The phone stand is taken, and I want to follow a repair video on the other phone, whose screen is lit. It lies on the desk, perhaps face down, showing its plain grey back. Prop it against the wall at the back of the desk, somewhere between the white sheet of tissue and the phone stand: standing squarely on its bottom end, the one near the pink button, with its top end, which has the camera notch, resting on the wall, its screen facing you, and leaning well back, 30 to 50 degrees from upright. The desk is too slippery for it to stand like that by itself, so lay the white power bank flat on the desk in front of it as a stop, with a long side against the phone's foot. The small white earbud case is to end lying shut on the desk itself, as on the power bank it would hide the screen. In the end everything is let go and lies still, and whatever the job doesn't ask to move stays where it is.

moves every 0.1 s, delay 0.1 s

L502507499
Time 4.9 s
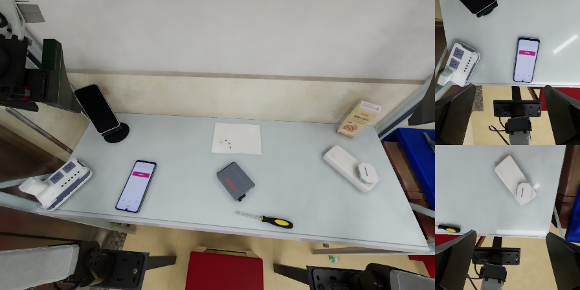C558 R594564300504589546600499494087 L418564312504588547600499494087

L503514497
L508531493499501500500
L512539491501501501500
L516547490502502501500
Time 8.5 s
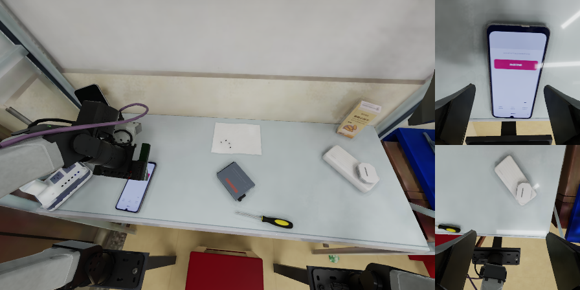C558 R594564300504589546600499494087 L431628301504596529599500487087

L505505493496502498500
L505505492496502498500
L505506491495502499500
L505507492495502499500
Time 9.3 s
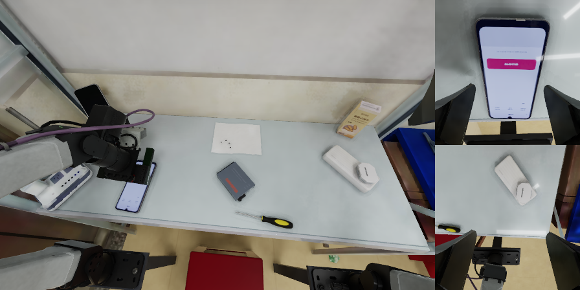C558 R594564300504589546600499494087 L432631299504597523599500485087

L502507493494501499500
L501507495494501499500
L501506496495501499500
L500506496495501499500
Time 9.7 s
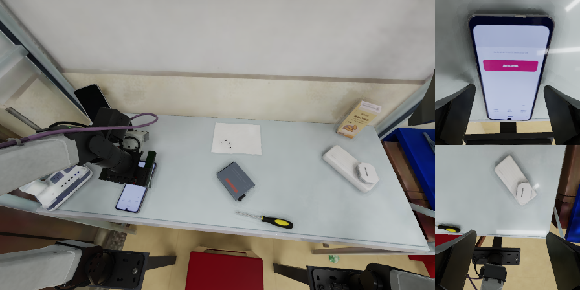C558 R594564300504589546600499494087 L432634297503598518599500485087

L500505497495501499500
L500504497495501499500
L500500500500500500500
hold
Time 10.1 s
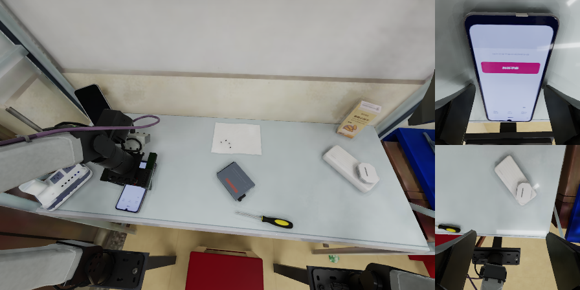C558 R594564300504589546600499494087 L432636296502599515599500485087

L500499500
L500498500
L499497500
L499496500
L499495499
L499494499
L499494499
L499493499
L499492499
L498491499
L498490499
L499490500
L499490500501500500460
L499490500501500500460
L498490500501500500460
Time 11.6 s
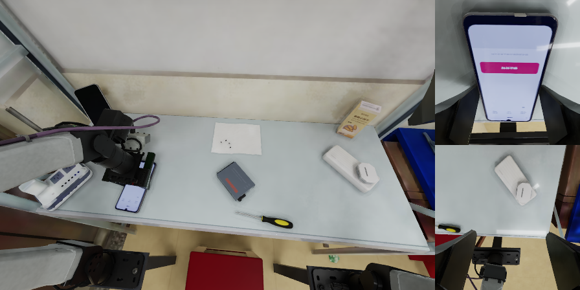C558 R594564300504589546600499494087 L432636296502599515599500485075

L498490500501500500460
L498490500501500500460
L498490500
L499490500
L499490500
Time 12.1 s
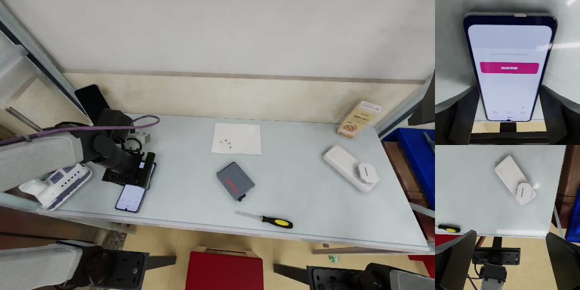C558 R594564300504589546600499494087 L432635296502599515599500485075

L499491501
L499488501
L500485502
L502471504502511500490
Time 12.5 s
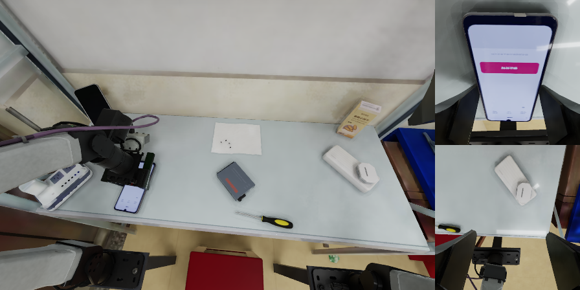C558 R594564300504589546600499494087 L431635296502599515599500485075

L505459506503521500490
L514456506504538500490
L524459502502552500490
L530471498500561501490
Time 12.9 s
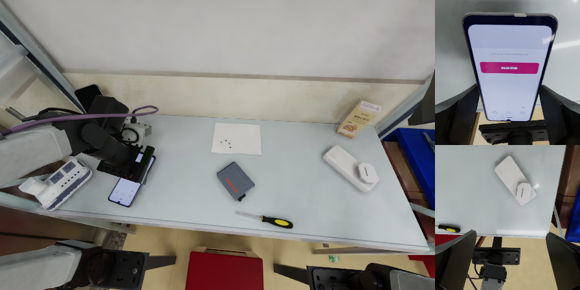C558 R594564300504589546600499494087 L433625299504598519594503465075

L534479496499565501490
L535486498500567500490
L536490500500567500490
L538496502499568500490
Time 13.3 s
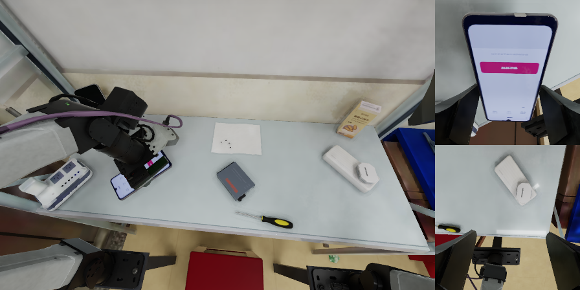C558 R594564300504589546600499494087 L443618299511598516556507417075

L541501503499568500490
L539512502499565500490
L536520501499563499490
L526524501499547499490
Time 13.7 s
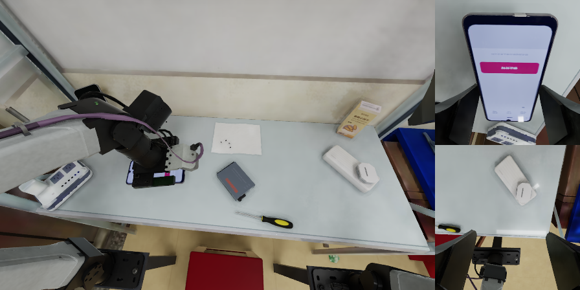C558 R594564300504589546600499494087 L454620299515599507495507400075

L518526502499533497490
L512522501499519497490
L509518500498512497490
L509512500498508496490
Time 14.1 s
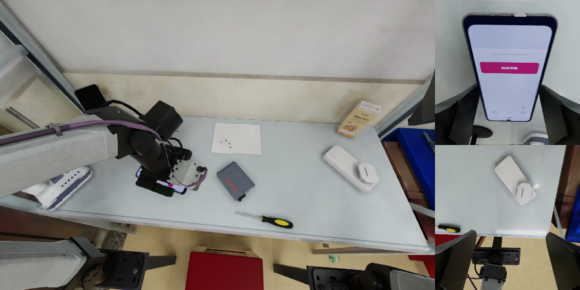C558 R594564300504589546600499494087 L457626299515599501466506406075

L509509499498506496490
L508508497498504497490
L507508497497503497490
L506508496497503497490
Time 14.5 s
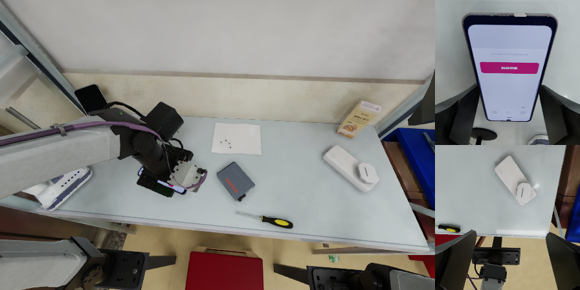C558 R594564300504589546600499494087 L457627300515599501463507407075

L506507496497503497490
L506507496497503497490
L506507496497503497490
L507507496497503497490
L506507496497503497490
L506506496497503497490
L506507496497503497490
L506507496497503497490
L506506496497503497490
L507506496497503497490
L506506496497503497490
L506506497497503497490
L507506496497503497490
L507506496497503497490
L507506496497503497490
L506506496497503497490
L506506496497503497490
L506506497497502498490
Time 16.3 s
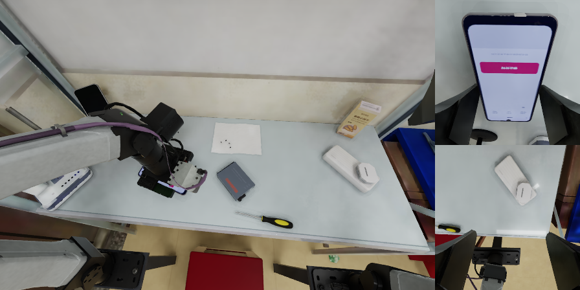C558 R594564300504589546600499494087 L458627300516599501462507408075

L505506497497502498490
L505505497497502498490
L505504498498502498490
L505504498498502498490
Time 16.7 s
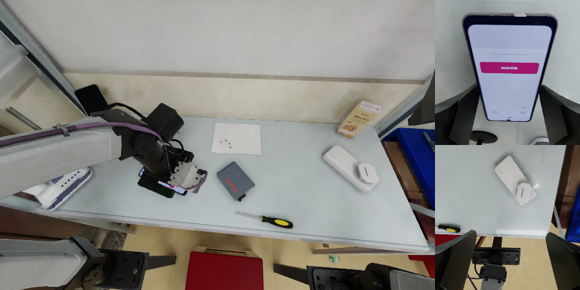C558 R594564300504589546600499494087 L458627300516599500462507408075

L505504498498502498490
L505507499497502500490
L506510499495502502490
L506509500495502502490
L507507502497502501490
L507503503498501500490
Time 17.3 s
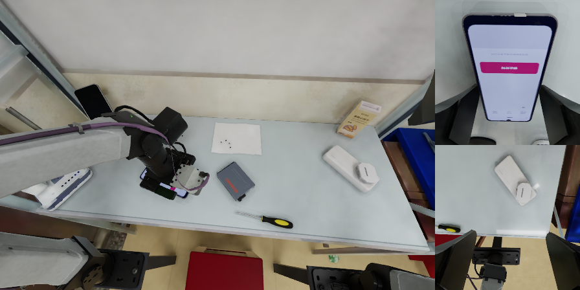C558 R594564300504589546600499494087 L458631299513599496461501408075

L508503503498501500490
L507505503498502501490
L506506502497502501490
L506505503
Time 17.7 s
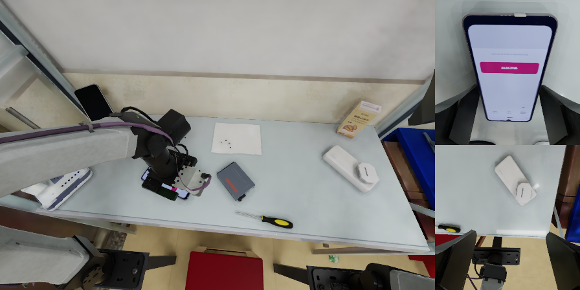C558 R594564300504589546600499494087 L458633298512599493460498408075

L504504503498501501490
L504504502498500501490
L503504502
L502505501497500501490
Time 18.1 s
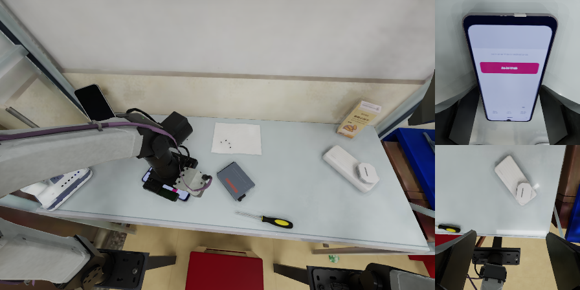C558 R594564300504589546600499494087 L458635297510599491460495409075

L500508499496500502490
L500509498496500502490
L500500500500500500490
L500500500
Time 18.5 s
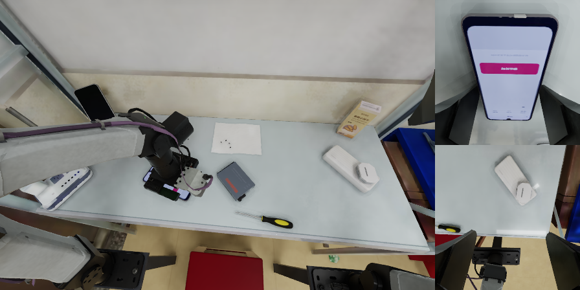C558 R594564300504589546600499494087 L458635298510599490460495409075

hold
hold
R502507500 L500500500500500500514
R504515501500501500500 L500501500500500500512
R509534502500503500500 L500501500500500500512
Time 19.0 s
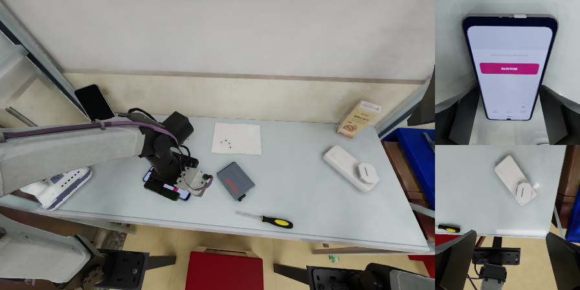C558 R594565300504589545600499494087 L459635298510599490460495409080

R514546503502505499500
R518554505505507499500 L499497500501499499500
R521556511507509498500 L498494501503498498500
R523558516508510497500 L496480503505495497500
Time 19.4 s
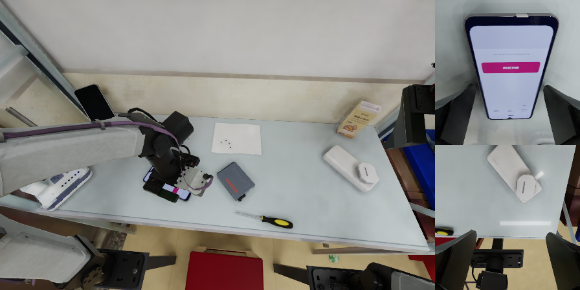C558 R597584297504593537599501489087 L459635298510599491460496409086

R524559519509510497500 L495465504507491495500
R522557521509510496500 L485447506507478493500
R522553522510510496500 L473435506504465493500
R518538523509508496500 L465432507502454491500
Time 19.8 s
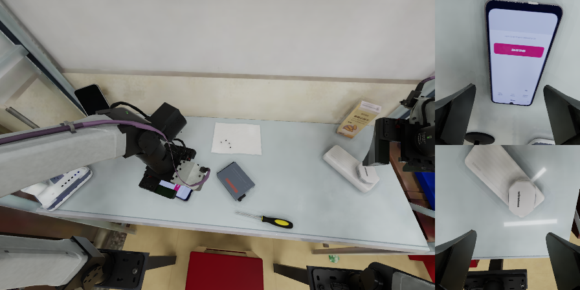C558 R601607298506593537598501481087 L457625301517599501470507405086

R516528521508506497500 L464435502501449490500
R512516518506505497500 L464442496499446489500
R509510512505504498500 L466445495498445487500
R507506507503503498500 L468445497499444486500
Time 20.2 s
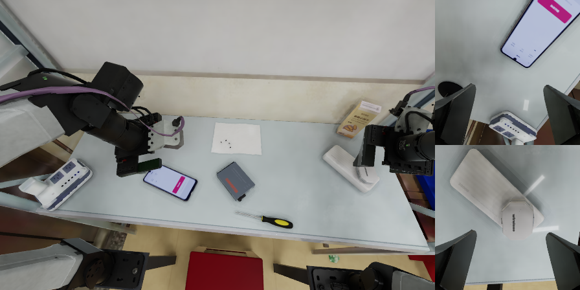C558 R604616303509590542598500478087 L446605306522596519520515403086

R506505503501503499500 L468446498500443485500
R505504501500503499500 L469445499501443485500
R504504500500503500500 L467444499502443485500
R504504499499503500500 L465443501502445486500
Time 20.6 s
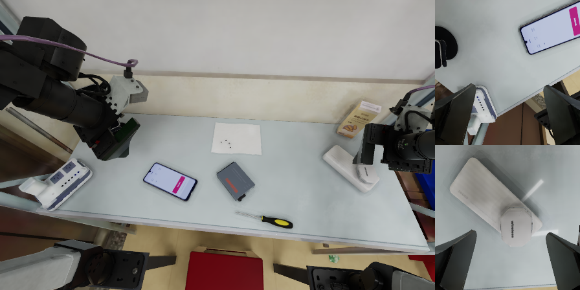C558 R604617304510589544598500478087 L435589309519592535571512430086

R504504499499503500500 L462443501502446487500
R503504499499503500500 L466450501501455489500
R503504499499503500500 L470461501498463491500
R504504499499503500500 L478478498495475494500
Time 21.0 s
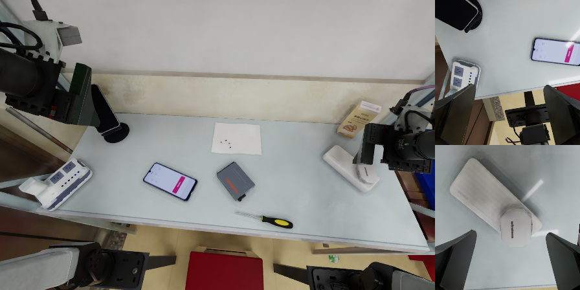C558 R604617304510589544598500478087 L423569312510586550596504473086

R504504499499503500500 L484486497495483496500
R504504499499503500500 L491494495495490497500
R503503499 L494497496497493498500
R504503499499503500500 L496499498498495499500
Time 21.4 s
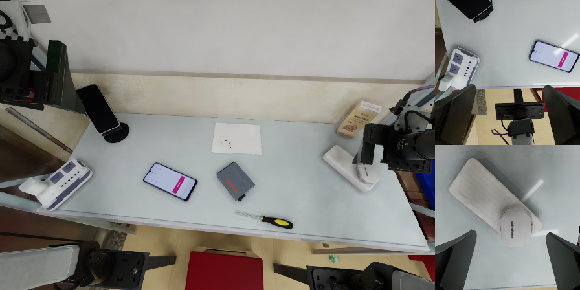C558 R604617304510589544598500478087 L419564312506587549599499489086

R503503499 L496500499498496500500
R503502499 L496499500499497500500
R503502499 L496499501499497500500
R503502499 L496499501
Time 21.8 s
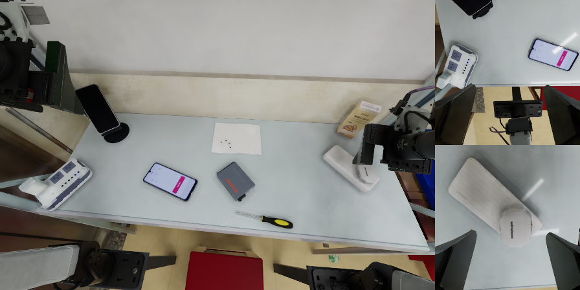C558 R605617304510590543597500477087 L419564311506588548599499490086

R503502499 L496499502
R503502499 L496499502
R503502499 L496499502
R502502499 L496499502
L496499502
L496499501
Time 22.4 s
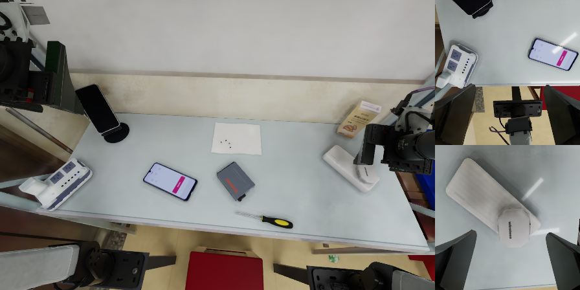C558 R605617304511590543597500476087 L419564311506588547600498490086

L497499501
L499499500
hold
hold
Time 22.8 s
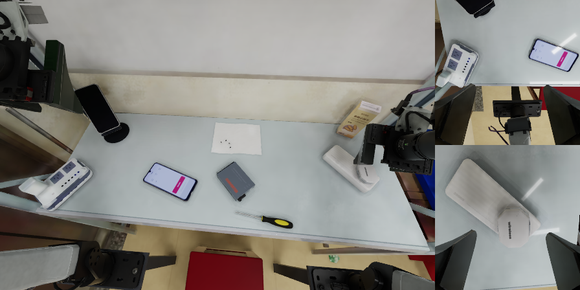C558 R605617304511590543597500475087 L419564312505588547600498492086

R500504499498497500500
R500506498497494500500
R500512497494493501500
R500516496493493501500
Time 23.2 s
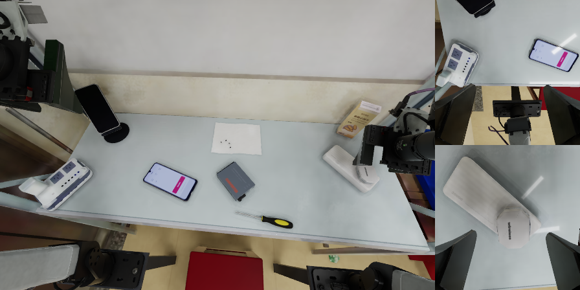C558 R606619304511591541597500476087 L418564312505588547600499492086

R498518496492494502500
R496517496493495503500
R496513497495496502500
R497509497496496502500
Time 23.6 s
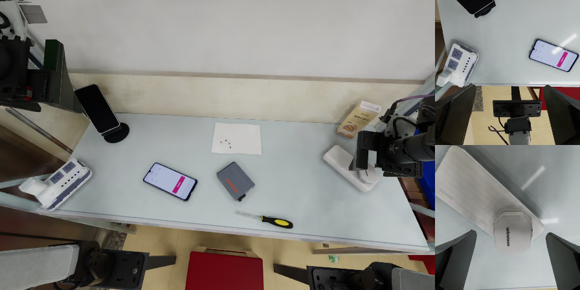C558 R605625302508594534598500478087 L418564312505588547600499493086

R500505497497498500500
R503504497
R502502498
R502501498
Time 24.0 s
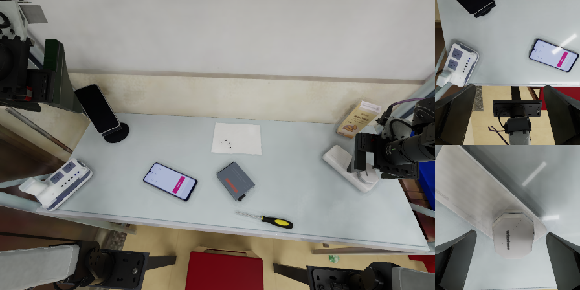C558 R606627302507595532598500478087 L418564312505588547600499493086

hold
hold
hold
hold
hold
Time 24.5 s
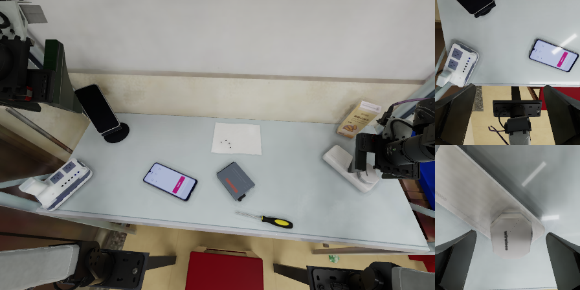C558 R606627302507595532598500478087 L418564312505588547600499493086

hold
hold
hold
R499500499500501500460
